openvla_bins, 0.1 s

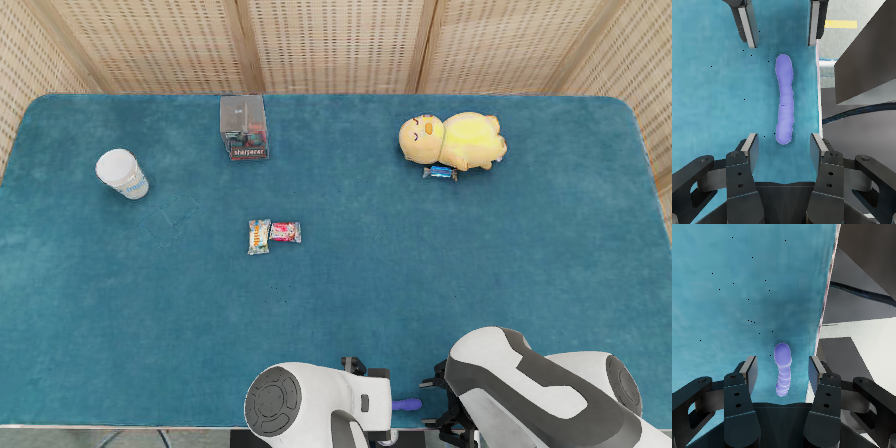R 159 301 751, -48 37 79, -2 90 -44, 46. L 48 303 754, 35 35 87, -2 93 -37, 46. Camera 858, -2 -36 -93

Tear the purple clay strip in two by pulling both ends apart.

128 129 128 128 128 128 139 128 128 129 128 128 128 139
